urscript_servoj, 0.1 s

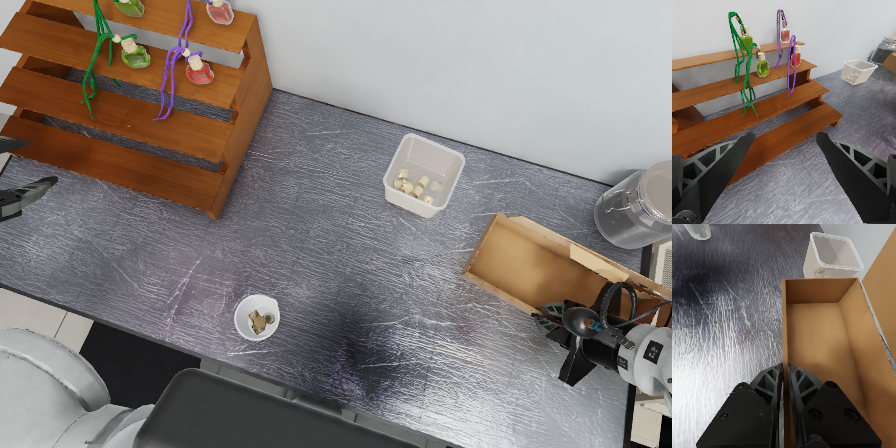R joints -146 -17 120 -116 15 8 49, 296 -276 89, 26 48 -84, 96 -21 18, 5. L joints 130 -55 -153 -93 -17 14 -80, 260 508 184, 73 -39 -56, -49 -87 -3, 82. Camera 117 -11 821, 29 9 -95, 31 -95 0
servoj([-2.5569, -0.2909, 2.1007, -2.0282, 0.2627, 0.1392, 0.8505]) # right
rq_move(238) # right
servoj([2.2649, -0.9620, -2.6657, -1.6167, -0.2904, 0.2486, -1.4033]) # left
rq_move(0) # left

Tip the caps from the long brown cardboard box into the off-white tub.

servoj([-2.5373, -0.2254, 2.0577, -1.9573, 0.3407, 0.1310, 0.8961]) # right
rq_move(255) # right
